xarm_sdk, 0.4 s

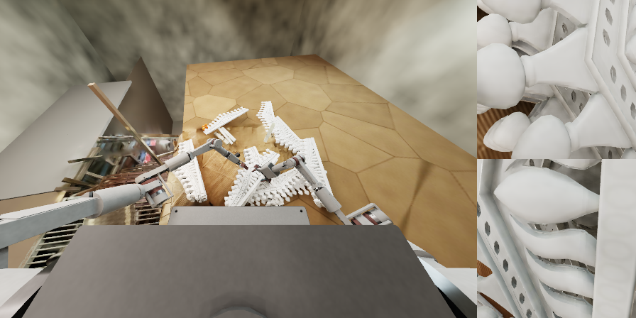R 552 -123 151, 27 39 -88, -56 -68 -47, 78. L 625 -37 155, 1 -61 -79, -69 -57 43, 78. Base. Camera 114 -1 955, 59 0 -81, 0 -100 0
right.set_servo_cartesian([552.3, -123.4, 150.9, -151.7, 2.1, -38.1])
right.set_gripper_position(850)
left.set_servo_cartesian([625.0, -36.7, 154.7, 151.3, -25.2, -37.3])
left.set_gripper_position(850)
base.move(0.0, 0.0, 0.0)

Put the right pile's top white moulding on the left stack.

right.set_servo_cartesian([552.6, -122.8, 151.2, -151.6, 2.0, -38.0])
left.set_servo_cartesian([624.6, -37.2, 154.3, 151.0, -25.2, -37.2])
base.move(-0.6, 5.0, 0.3)
